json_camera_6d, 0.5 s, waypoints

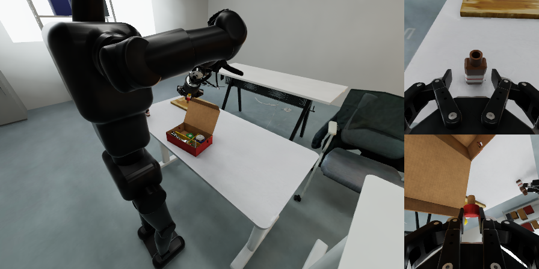R -76 -204 882, -22 23 95, -97 -11 -20, 23. L -430 -181 1195, 54 10 84, 76 39 -53, 70. Camera 602, 1 -82 -58
{"right": {"position": [-0.076, -0.204, 0.882], "rotation": [-0.062, 0.968, -0.243, -0.974, -0.112, -0.196], "gripper": 0.023}, "left": {"position": [-0.430, -0.181, 1.195], "rotation": [0.376, -0.917, -0.132, 0.756, 0.386, -0.529], "gripper": 0.070}}

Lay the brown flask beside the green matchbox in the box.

{"right": {"position": [-0.075, -0.204, 0.882], "rotation": [-0.066, 0.971, -0.231, -0.975, -0.113, -0.193], "gripper": 0.000}, "left": {"position": [-0.422, -0.180, 1.207], "rotation": [0.375, -0.917, -0.138, 0.756, 0.388, -0.527], "gripper": 0.062}}
